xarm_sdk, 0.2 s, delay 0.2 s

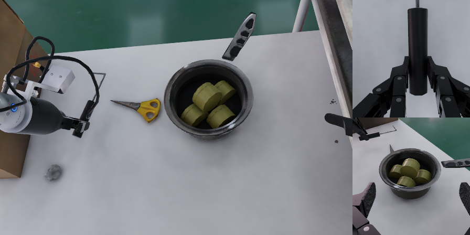R 409 -166 277, 47 81 -35, 86 -51 0, 98. L 454 367 59, 35 -2 -94, -27 -96 -8, 22. Camera 149 -2 701, 44 17 -88, 8 -99 -15
right.set_servo_cartesian([409.3, -165.5, 277.3, -179.9, -69.6, 59.5])
right.set_gripper_position(850)
left.set_servo_cartesian([454.1, 366.9, 58.7, -175.1, -20.1, -17.2])
left.set_gripper_position(190)

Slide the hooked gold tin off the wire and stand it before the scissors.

right.set_servo_cartesian([409.3, -165.6, 277.3, -179.9, -69.6, 59.5])
left.set_servo_cartesian([508.1, 336.8, 93.2, -160.2, -24.0, -54.1])
left.set_gripper_position(129)
